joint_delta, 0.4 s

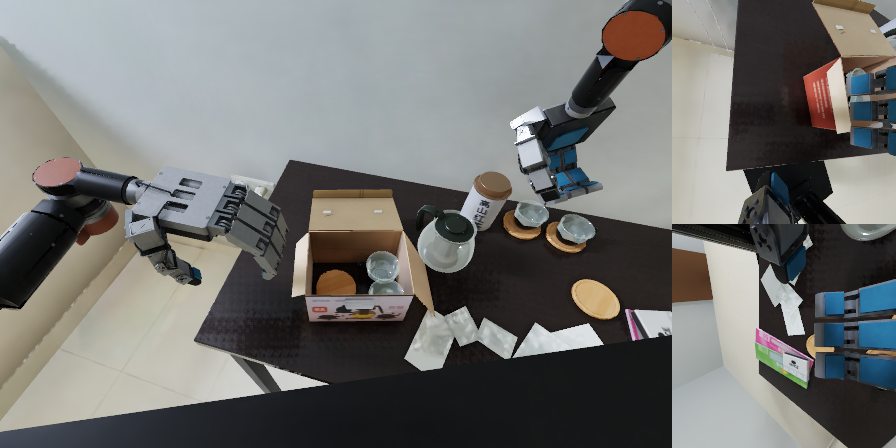R joints 20 67 -23 -57 88 80 30, 478 -468 237, -90 -6 -42, -31 76 57, 25, tips -99 -66 135, -94 -104 131, -67 -118 126, -43 -136 124. L joints -139 -80 -56 49 -116 -91 -89, 440 156 190, -2 0 -100, 21 -98 0, 97, tips -102 49 143, -130 164 143, -102 180 142, -70 190 140. Torso joints 505. Base. Head -8 52. Camera 129 -9 682, 61 -8 -79, -13 -99 0

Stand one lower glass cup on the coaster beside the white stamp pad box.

R482529567517603460161502t500500500i500500500m500500500 L500500500500500500500503t500500500i500499500m500499500r500499500 E501499
